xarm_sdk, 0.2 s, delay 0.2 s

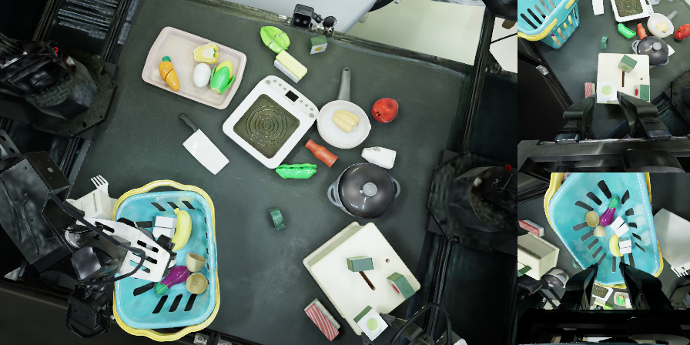R 248 -134 162, 1 20 -98, -11 -97 -20, 41. L 285 257 172, -34 -51 -79, -83 56 0, 36. Camera 163 30 750, -13 -4 -99, -26 96 -1
right.set_servo_cartesian([248.3, -133.7, 162.3, -168.5, 0.8, -6.3])
right.set_gripper_position(568)
left.set_servo_cartesian([285.3, 257.5, 172.2, 179.7, -37.7, -123.6])
left.set_gripper_position(508)

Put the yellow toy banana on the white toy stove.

right.set_servo_cartesian([244.6, -137.4, 152.2, -170.8, 0.5, -6.2])
right.set_gripper_position(576)
left.set_servo_cartesian([284.8, 258.6, 175.3, 179.6, -38.3, -125.0])
left.set_gripper_position(343)
